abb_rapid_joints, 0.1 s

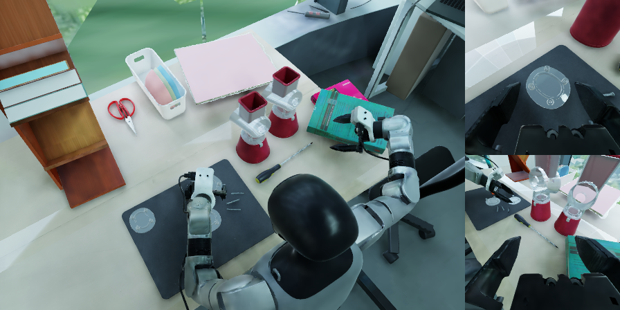R joints -9 -66 -26 36 29 2 86, 267 -341 153, 65 60 -46, 71 -70 9, 84. L joints -38 18 -22 3 -21 53 -11, 377 19 27, 63 -49 -60, -62 -79 1, 84. Camera -103 229 1017, 45 -28 -85, -52 -85 0
T_ROB_R: MoveAbsJ [-9.4,-65.9,-25.6,36.2,28.6,2.0,86.5], vmax, fine, tool0;
T_ROB_R: g_MoveTo 84.2;
T_ROB_L: MoveAbsJ [-38.1,18.4,-21.7,3.4,-20.5,52.6,-11.2], vmax, fine, tool0;
T_ROB_L: g_MoveTo 84.2;

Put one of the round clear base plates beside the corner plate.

T_ROB_L: MoveAbsJ [-38.2,17.4,-23.1,9.8,-18.9,46.3,-12.5], vmax, fine, tool0;
